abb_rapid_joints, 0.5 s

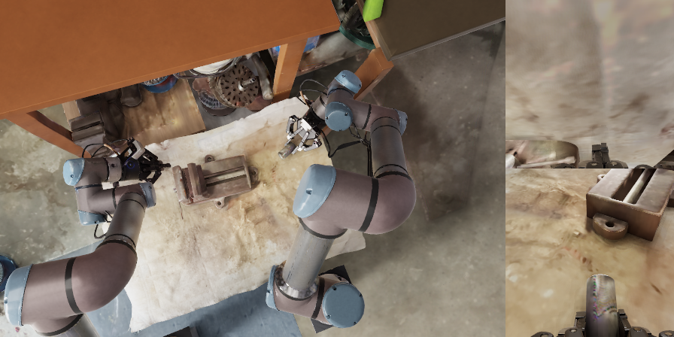R joints 55 -59 101 -97 -69 27, 497 -333 19, -23 60 -77, 93 36 0, 31. L joints 79 -50 106 -151 -140 84, 583 80 21, -9 -76 -64, 99 -11 0, 0. Camera 198 -67 1452, 19 -8 -98, -36 -93 1
T_ROB_R: MoveAbsJ [54.6,-58.6,101.2,-97.0,-68.8,27.0], vmax, fine, tool0;
T_ROB_R: g_MoveTo 30.6;
T_ROB_L: MoveAbsJ [79.3,-50.0,106.0,-150.8,-139.5,84.3], vmax, fine, tool0;
T_ROB_L: g_MoveTo 0.5;

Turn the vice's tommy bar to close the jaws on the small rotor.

T_ROB_R: MoveAbsJ [54.6,-58.8,101.2,-96.9,-68.8,27.0], vmax, fine, tool0;
T_ROB_R: g_MoveTo 0.0;
T_ROB_L: MoveAbsJ [78.5,-54.5,117.2,-158.5,-139.4,83.1], vmax, fine, tool0;
T_ROB_L: g_MoveTo 0.0;
